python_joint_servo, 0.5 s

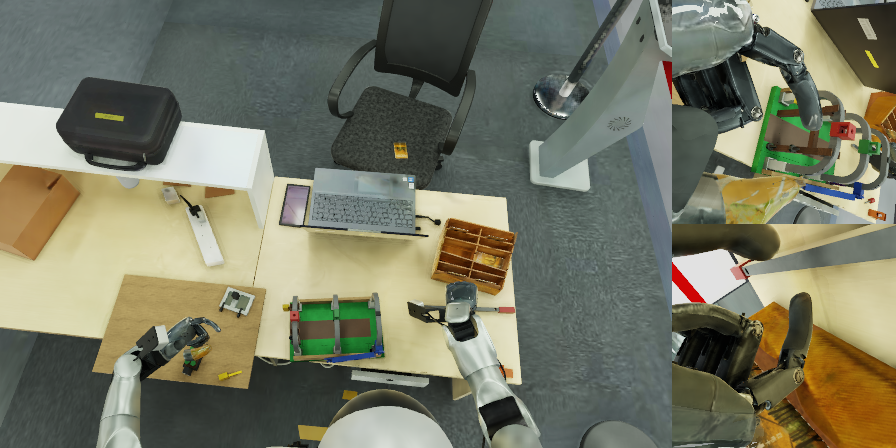R joints -41 -13 31 -58 74 30 26, 486 -306 29, 1 -38 -93, 100 2 0, 25, tips 27 110 125, 18 141 135, 2 107 74, -19 110 78, -39 109 74. L joints -9 37 3 -75 16 -58 -32, 306 336 239, -26 -97 0, -95 26 17, 35, tips 55 -109 117, 59 -151 129, 28 -105 68, 7 -114 72, -12 -119 68. Camera 74 43 1320, 46 1 -89, 5 -100 1
right.servo_j([-0.722, -0.222, 0.536, -1.004, 1.294, 0.520, 0.455])
right.gripper.move(0.025)
right.move_thumb(0.027, 0.110, 0.125)
right.move_index(0.018, 0.141, 0.135)
right.move_middle(0.002, 0.107, 0.074)
right.move_ring(-0.019, 0.110, 0.078)
right.move_little(-0.039, 0.109, 0.074)
left.servo_j([-0.155, 0.646, 0.045, -1.311, 0.286, -1.005, -0.551])
left.gripper.move(0.035)
left.move_thumb(0.055, -0.109, 0.117)
left.move_index(0.059, -0.151, 0.129)
left.move_middle(0.028, -0.105, 0.068)
left.move_ring(0.007, -0.114, 0.072)
left.move_little(-0.012, -0.119, 0.068)

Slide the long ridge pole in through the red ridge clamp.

right.servo_j([-0.730, -0.216, 0.541, -0.933, 1.301, 0.460, 0.438])
right.gripper.move(0.023)
right.move_index(0.018, 0.142, 0.135)
left.gripper.move(0.040)
left.move_thumb(0.055, -0.110, 0.116)
left.move_index(0.059, -0.150, 0.129)
